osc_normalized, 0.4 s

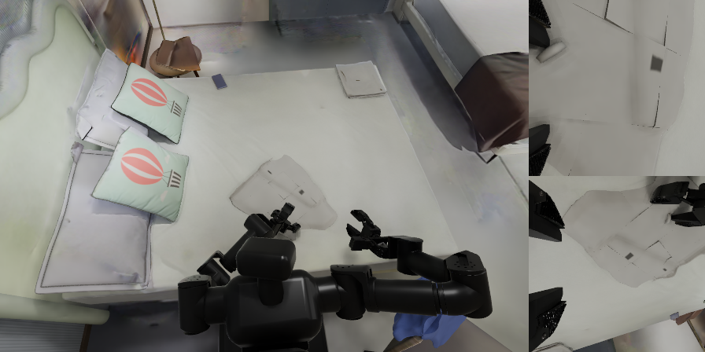R 340 -393 215, 78 28 -56, 62 -22 75, 55. L 446 -144 13, 48 -44 -76, -68 -73 -1, 82. Camera -92 15 1394, 51 -3 -86, -8 -100 -2

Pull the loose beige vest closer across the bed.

[0.002, -0.001, 0.000, 0.000, 0.000, 0.000, -0.34, -0.005, -0.138, -0.001, -0.008, -0.001, 0.031, -1.00]
